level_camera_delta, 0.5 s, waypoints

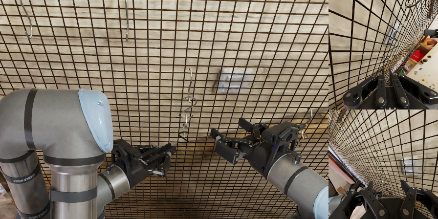R 173 920 413, -57 37 73, 82 34 47, 88. L 49 1104 422, 75 30 59, 66 -42 -63, 17. Camera 2234, 3 90 44, 100 -3 0

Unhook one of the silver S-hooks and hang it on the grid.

R489517498510492509500 L500500500
